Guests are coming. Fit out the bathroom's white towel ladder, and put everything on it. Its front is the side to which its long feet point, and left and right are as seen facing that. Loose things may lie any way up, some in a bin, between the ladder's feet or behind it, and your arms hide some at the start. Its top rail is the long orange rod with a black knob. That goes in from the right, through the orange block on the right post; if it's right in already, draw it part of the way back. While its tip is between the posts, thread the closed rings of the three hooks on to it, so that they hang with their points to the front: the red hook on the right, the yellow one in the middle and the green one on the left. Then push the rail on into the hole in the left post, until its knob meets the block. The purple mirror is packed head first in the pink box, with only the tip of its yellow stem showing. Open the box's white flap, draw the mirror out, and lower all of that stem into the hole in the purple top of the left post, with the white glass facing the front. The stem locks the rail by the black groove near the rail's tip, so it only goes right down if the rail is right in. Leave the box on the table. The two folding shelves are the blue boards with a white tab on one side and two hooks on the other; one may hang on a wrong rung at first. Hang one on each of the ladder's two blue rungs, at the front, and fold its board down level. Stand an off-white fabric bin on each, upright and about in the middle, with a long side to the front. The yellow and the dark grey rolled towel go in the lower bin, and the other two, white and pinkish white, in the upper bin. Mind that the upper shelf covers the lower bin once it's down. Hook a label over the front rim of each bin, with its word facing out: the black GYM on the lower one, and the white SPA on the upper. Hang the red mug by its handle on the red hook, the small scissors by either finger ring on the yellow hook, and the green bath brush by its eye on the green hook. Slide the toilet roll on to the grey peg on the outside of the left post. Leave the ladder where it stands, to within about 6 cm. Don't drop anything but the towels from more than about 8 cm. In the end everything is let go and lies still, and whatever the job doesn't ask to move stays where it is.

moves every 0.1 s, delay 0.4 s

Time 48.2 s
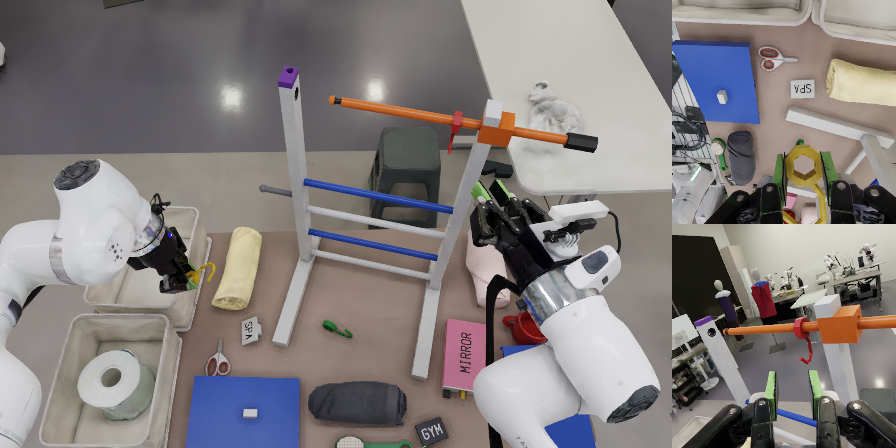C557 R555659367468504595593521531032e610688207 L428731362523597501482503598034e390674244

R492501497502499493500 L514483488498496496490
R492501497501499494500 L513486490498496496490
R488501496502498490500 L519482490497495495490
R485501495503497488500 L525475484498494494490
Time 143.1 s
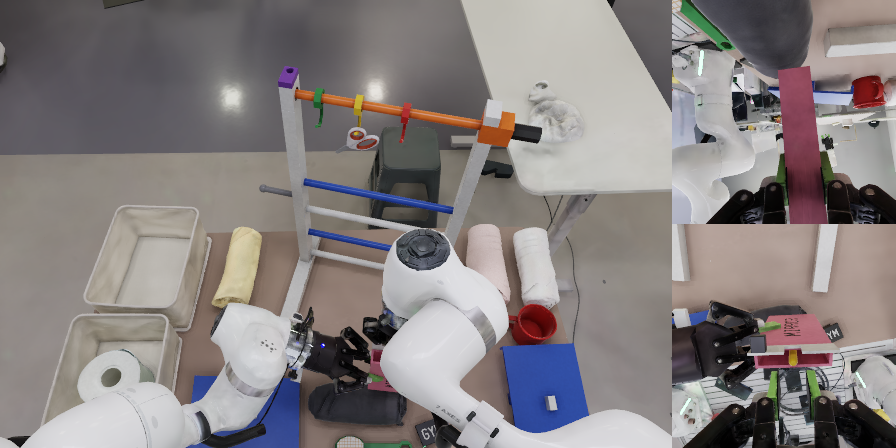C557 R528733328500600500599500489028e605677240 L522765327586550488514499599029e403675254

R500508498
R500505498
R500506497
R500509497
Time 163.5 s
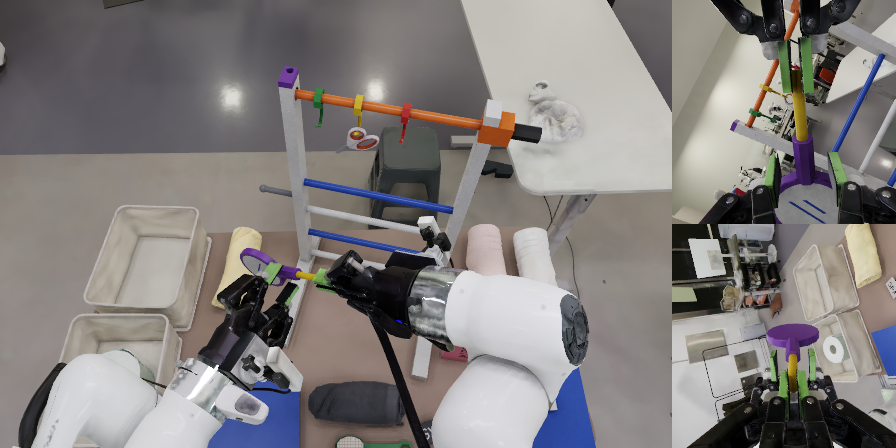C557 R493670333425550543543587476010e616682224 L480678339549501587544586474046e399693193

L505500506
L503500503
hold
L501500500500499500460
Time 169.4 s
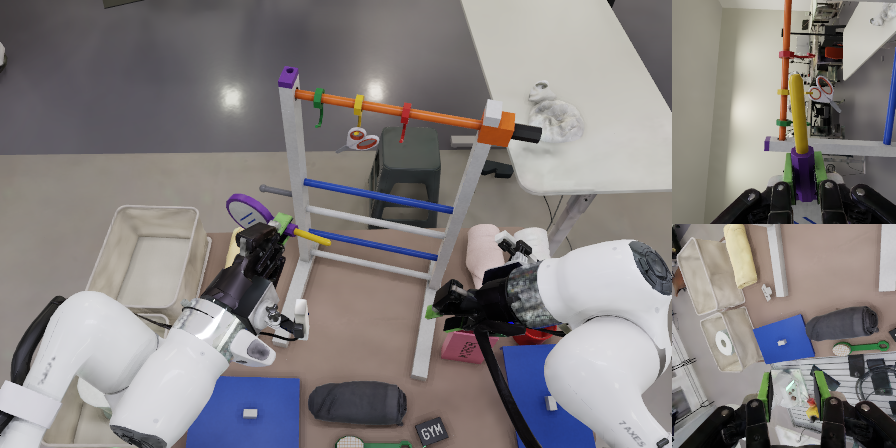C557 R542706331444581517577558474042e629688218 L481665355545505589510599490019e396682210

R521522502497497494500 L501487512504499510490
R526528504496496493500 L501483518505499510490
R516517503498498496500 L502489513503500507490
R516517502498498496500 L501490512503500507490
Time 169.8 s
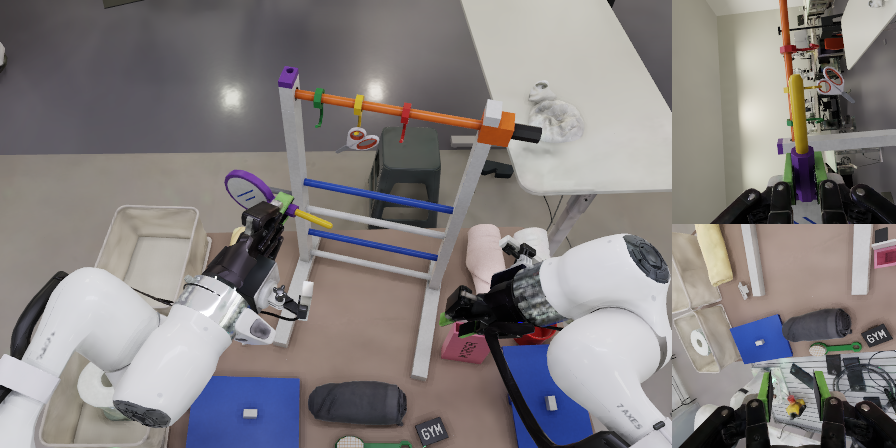C557 R549714332449585511582552475042e630688219 L481661361544505590499600495019e395679216

R522521501497497494500 L501487513504500509490e499497514
R528527502496497494500 L501483518505499510490
R517516504498498496500 L501489513503500507490
R516516502498498496500 L501489511503500507490
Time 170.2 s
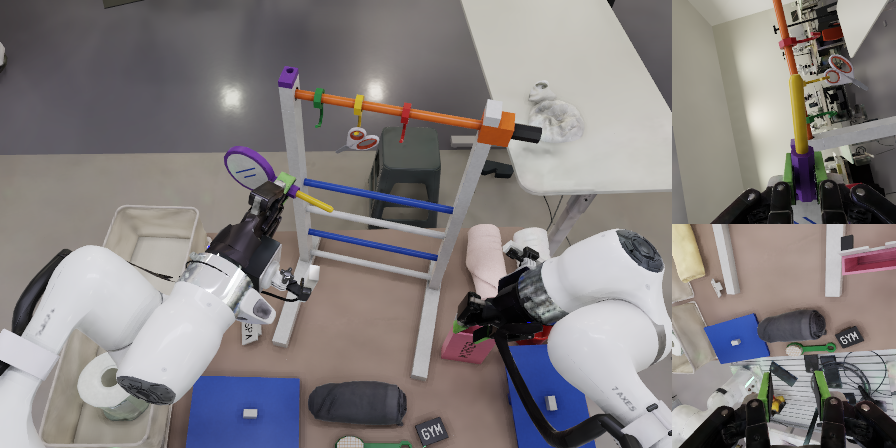C557 R557724332455589504587544478042e630687220 L481656367542506590483599501019e393677224

R522521501496497494500 L500487512505500509490
R528527502495496494500 L501484518505499510490
R518517502498497496500 L502489512503499507490
R517515500498498496500 L501489511503499507490
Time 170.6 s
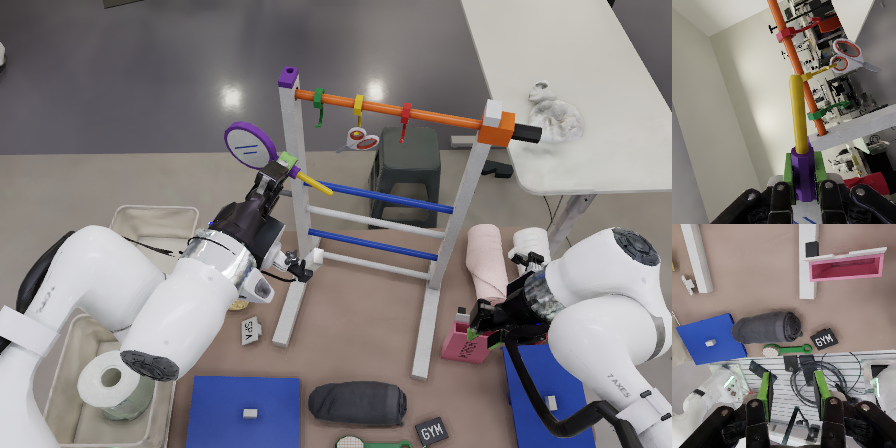C557 R566733332461592498590538480042e629686222 L482651373541507591470595506019e393676230

R523520499497497495500e491496504 L500486513505500509490
R529526501495496494500e490494508 L500484518505500510490
R518517503497498496500 L502490512503500506490
R517515501497497496500 L501489510503499506490
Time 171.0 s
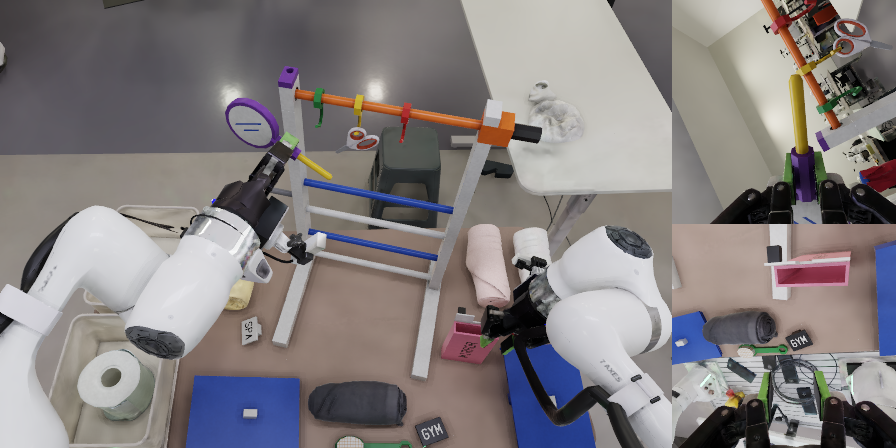C557 R574742332468594491594531483042e628685224 L482647378539507592458590511019e393675236

R523518499497496495500 L499486512505499509490
R530525500495496494500 L501484518505499511490
R518516502497498496500 L502490513503500507490
R518515501497497496500 L501489511503499506490
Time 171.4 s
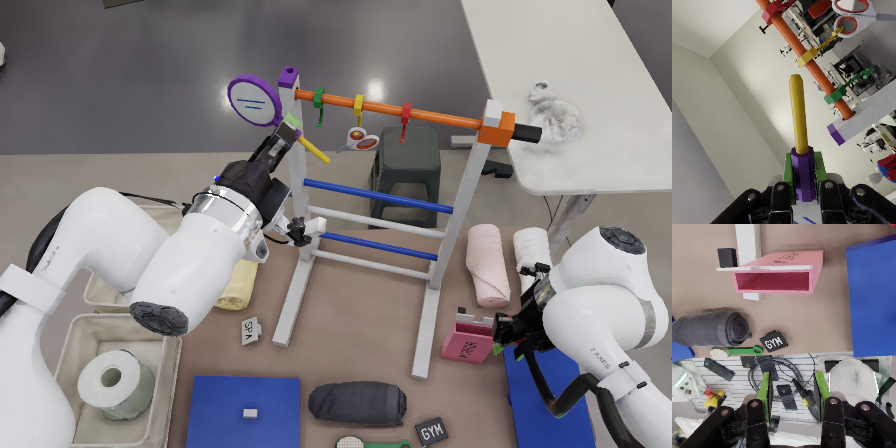C557 R583750332474595484596524486042e626684226 L482642384538507592447583516019e394674242

R524518499497496495500 L499487511504499509490
R530525499495496494500 L500484516505499510490
R519516501497498496500 L501490512503500506490
R519514501498497496500 L500490511503499506490
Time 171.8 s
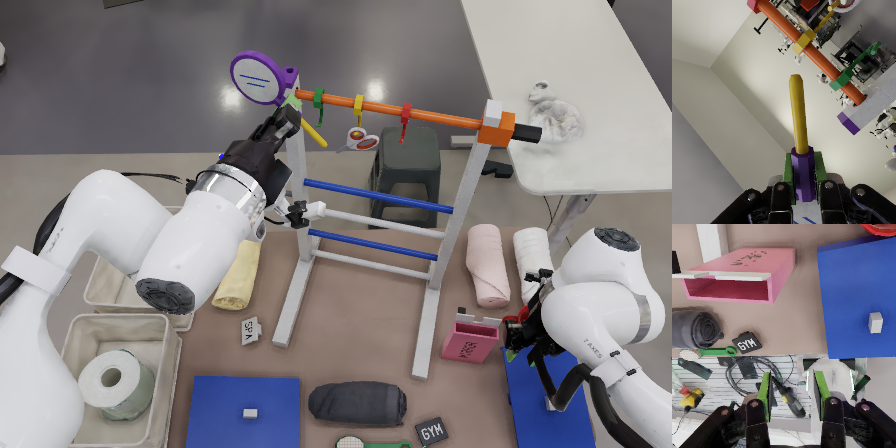C557 R591758331480595478598518489042e625682229 L483639390536506593437575519019e396674247

R525517499497496496500 L499488512504499510490
R531524498495496495500 L500485516505499511490
R519516501497497496500 L501490512503500506490
R518515501497497496500 L500491511503499506490
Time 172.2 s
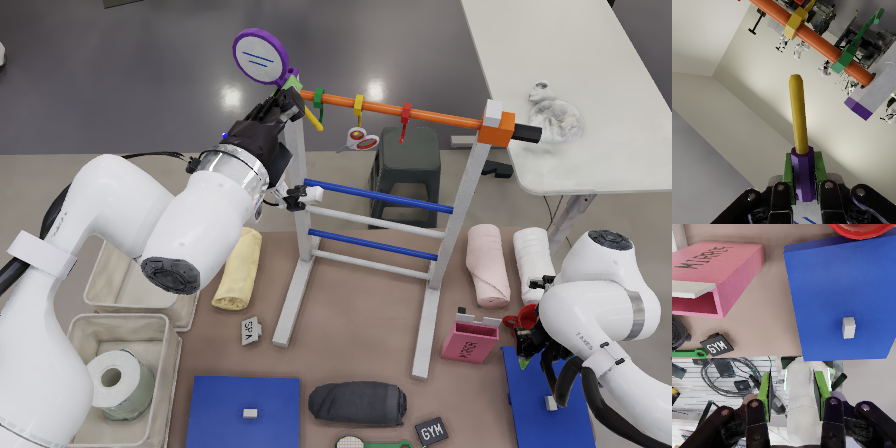C557 R601766330488595471599511495042e623681234 L483634395534506594427564523019e399675253

R525518498496496496500 L499489512505499509490
R532524497495496495500 L499487517505499510490
R520515501498497496500 L501491512503500506490
R507504502 L500490515504499509490
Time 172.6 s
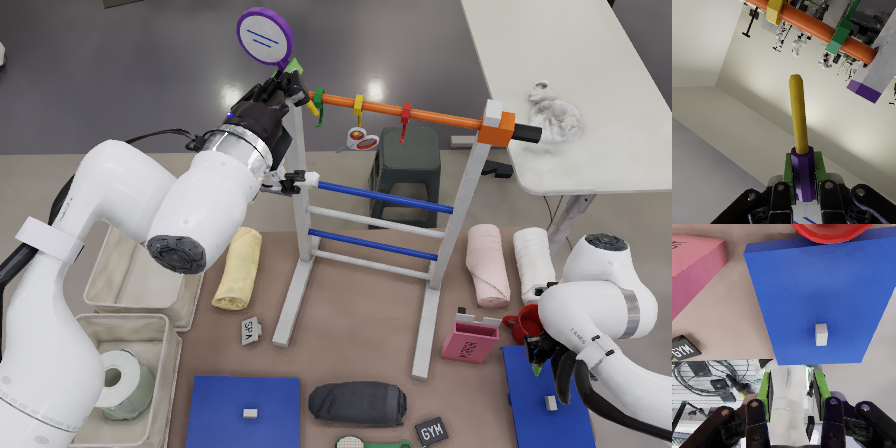C557 R610774329495594466600506500042e621680238 L483631401532505595418552525019e402676258

R501499502 L498487520507497515490
R501499501 L497489526507497515490
L498493523506498513490
L496495517504499510490
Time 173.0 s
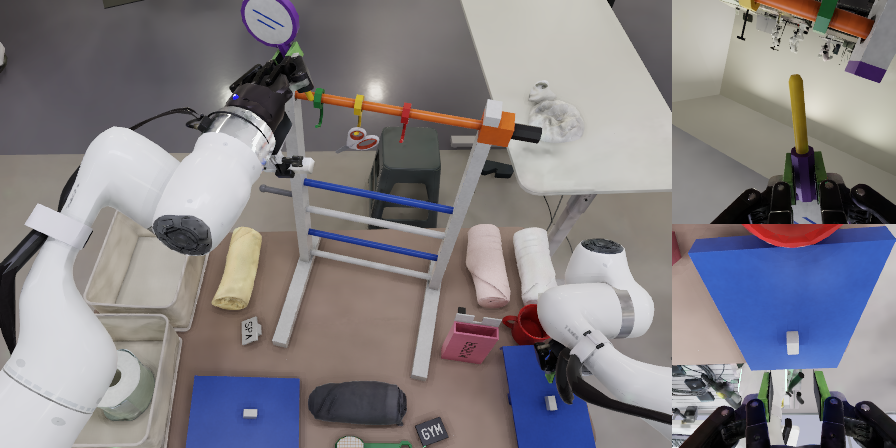C557 R619781328501592460600501505042e619679242 L483627407530504595412539527019e405677264

L496495513503499507490
L497498511502499506490
L497499508502499505490
L497498506502499504490
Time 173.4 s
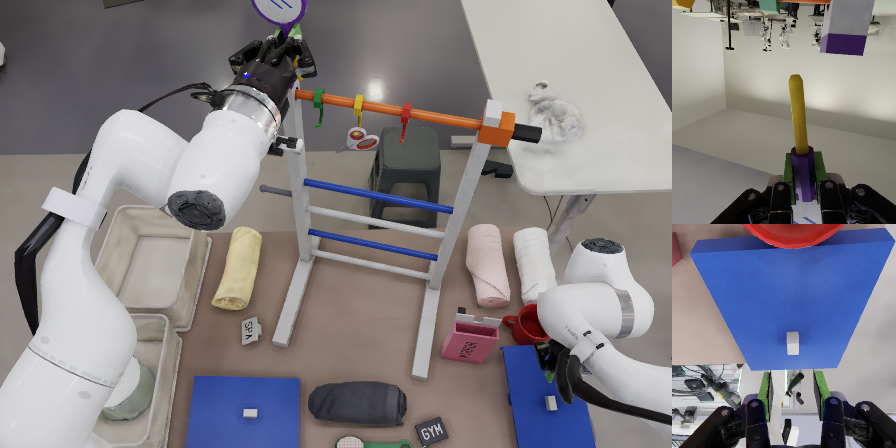C557 R619780328501592461600501505042e619679242 L482625416527502596405516526019e409680272

L497498506502499503490
L497499507502499503490
L497499508502499504490
L497498505502500503490
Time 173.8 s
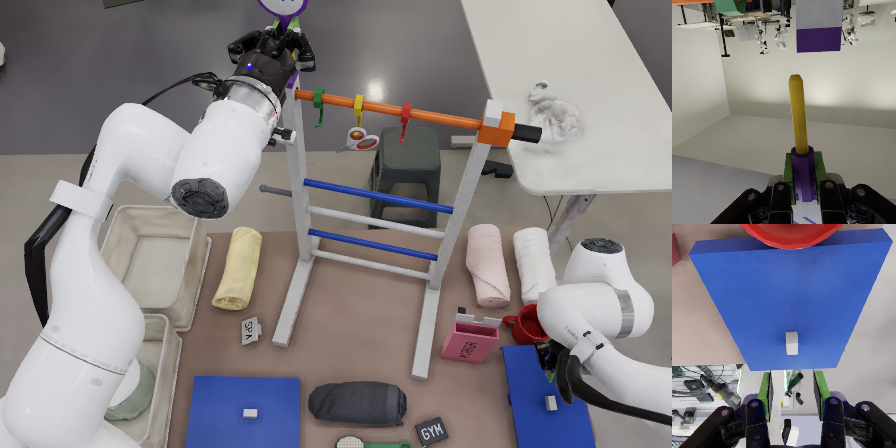C557 R619780328502592461600500505042e619679242 L482625420525502597403506525019e411682276

L498497502
L498497500
L498497499
L499497499
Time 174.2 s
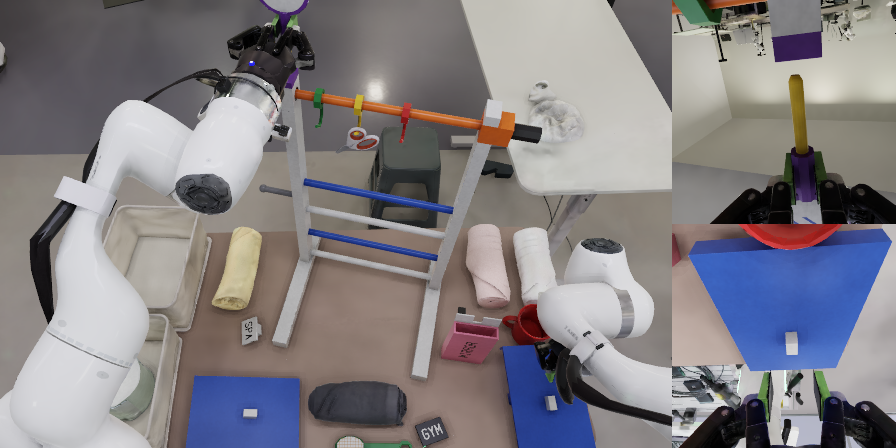C557 R619780328502592461600500505042e619679242 L481626423524501597403500524019e412683278

L498497499
L498498499
L499499500
hold
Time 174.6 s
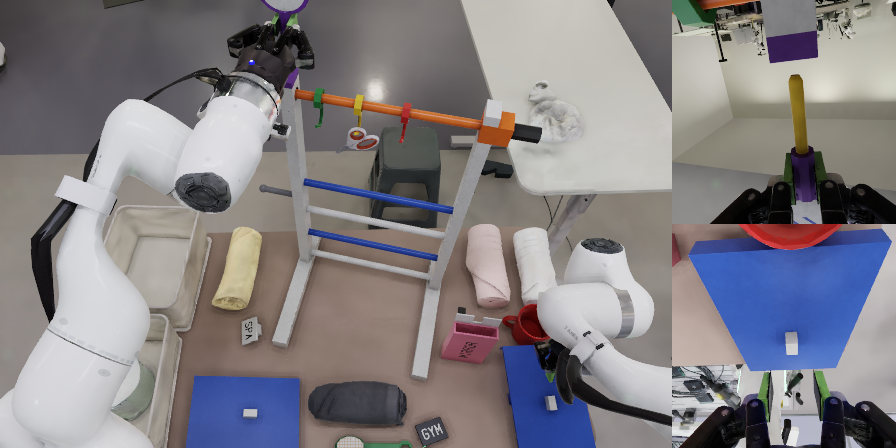C557 R619780328502592461600500505042e619679242 L481626423524501597403499524019e412684278

hold
hold
hold
hold
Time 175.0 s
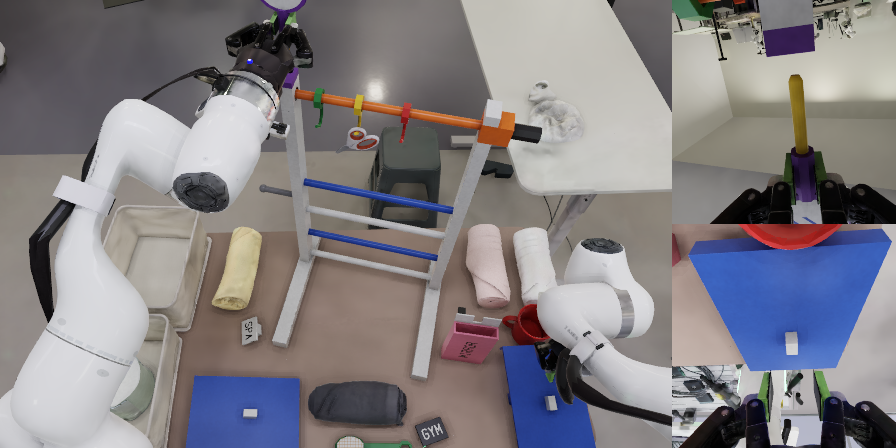C557 R619780328502592461600500505042e619679242 L480625423524500597403500524019e412684278

L500503500
L500506500
L500508500
L499507500
L500507500
L500507500
L500507499
L499507499500499499490
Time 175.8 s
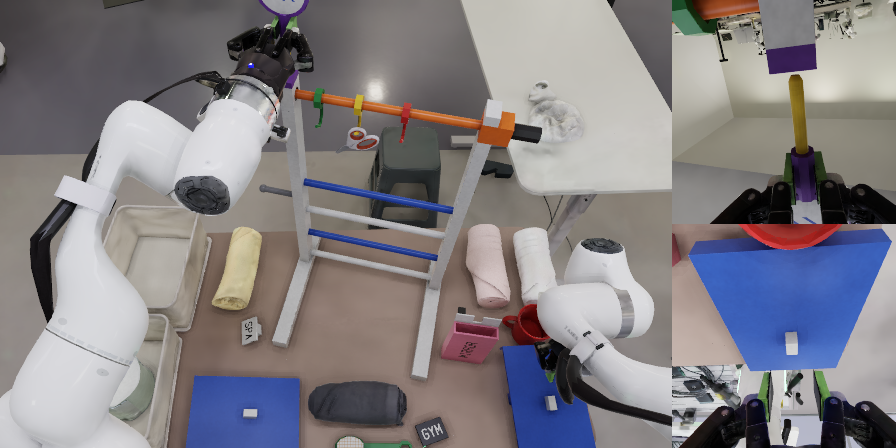C557 R619780328502592461600500505042e619679242 L481628424524500597403499524019e411683278

L499509500
L500510500
L500504499
L500504499
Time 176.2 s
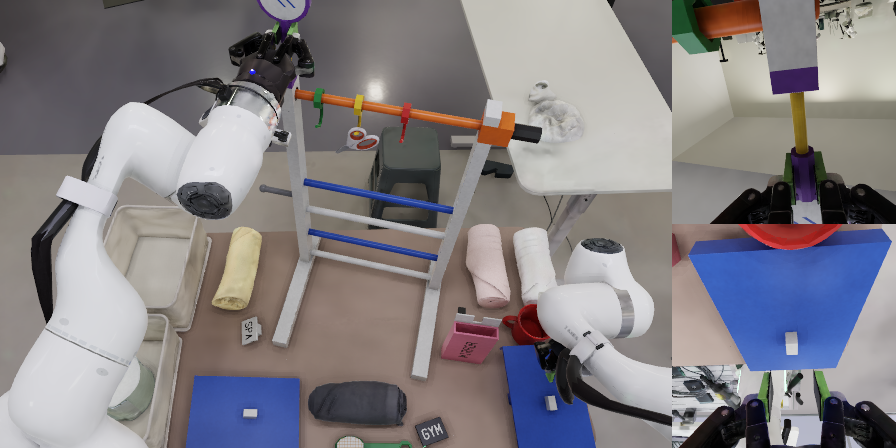C557 R619780328502592461600500505042e619679242 L481630424524500597403500524019e411683277

L500506499
L500506499
L499506499
L499506499
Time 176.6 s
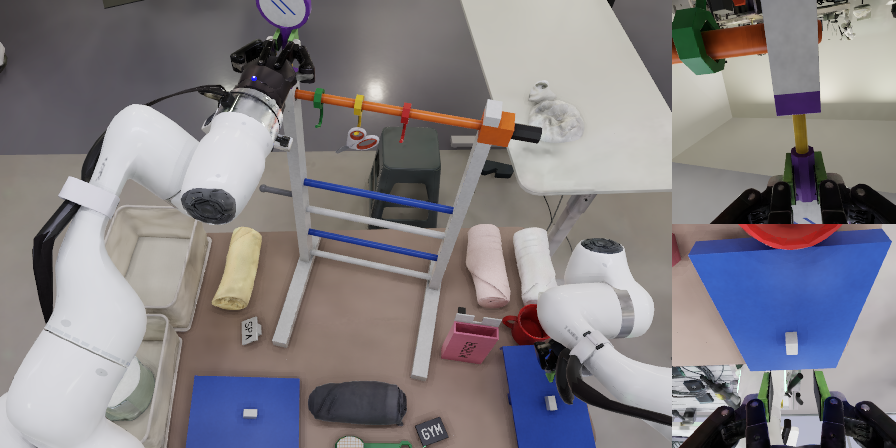C557 R619780328502592461600500505042e619679242 L481633424524500597403500524019e410682276

L500506499
L500505499
L500506499
L500506500
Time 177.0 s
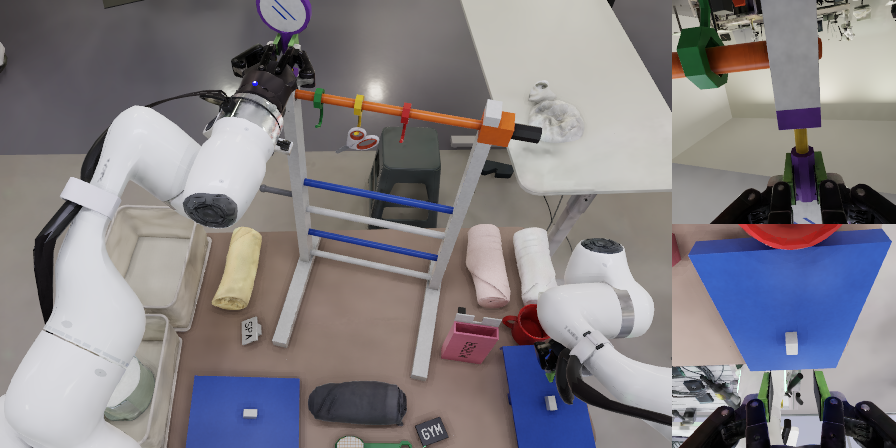C557 R619780328502592461600500505042e619679242 L481636424524500597403500524019e410682275

L499506499
L499506499
L499506499
L500506500
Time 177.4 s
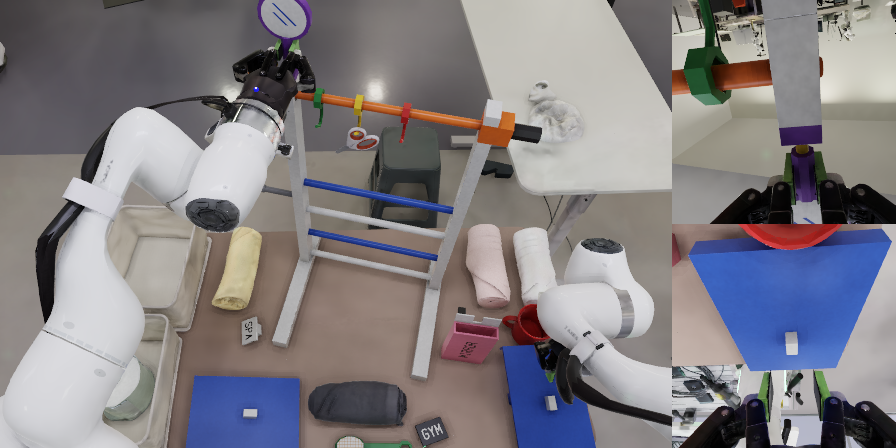C557 R619780328502592461600500505042e619679242 L481638424524500597403500524019e409682275

L500506500
L499506499
L499506499
L499506499
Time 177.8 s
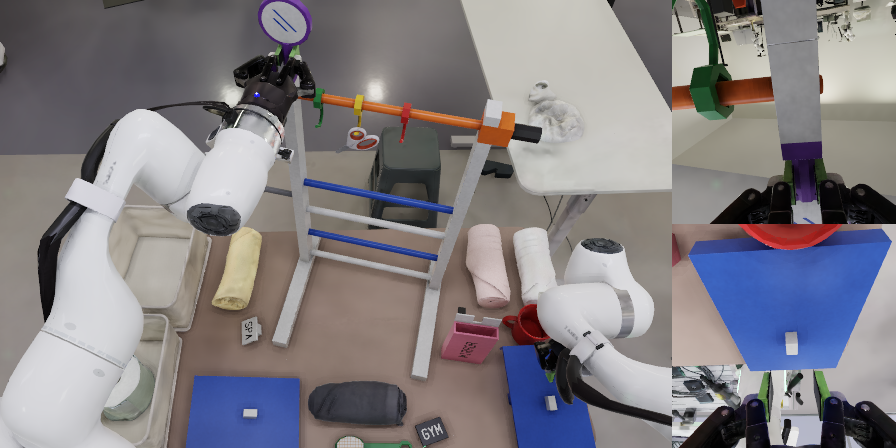C557 R619780328502592461600500505042e619679242 L481641424524500597403500524019e409681274

L500505499
L500505499
L500500500
hold
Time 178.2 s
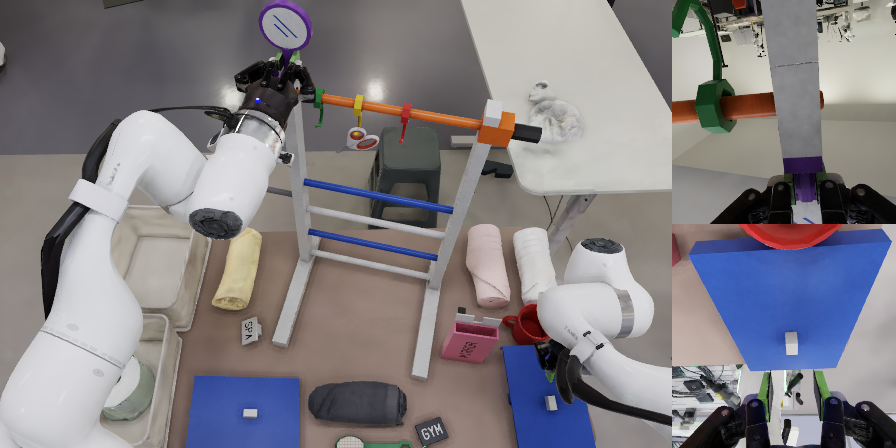C557 R619780328502592461600500505042e619679242 L481643424524500597403500524019e409681274

hold
hold
hold
R500514494 L500500500500500500519
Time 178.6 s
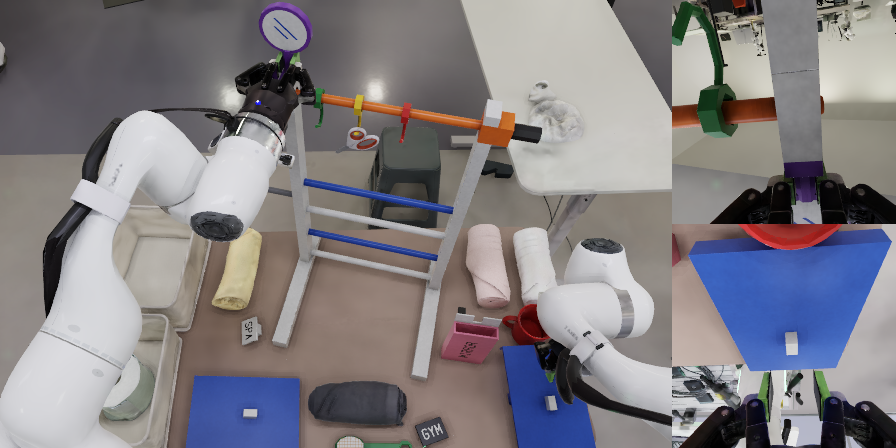C557 R619780328502592461600500505042e619679242 L481644424524500597403500524019e409681273

R500528488 L500500500500500500519
R500523490 L500500500500500500519
R500519492 L496500486500500500511
R500518492500501501500 L493500475
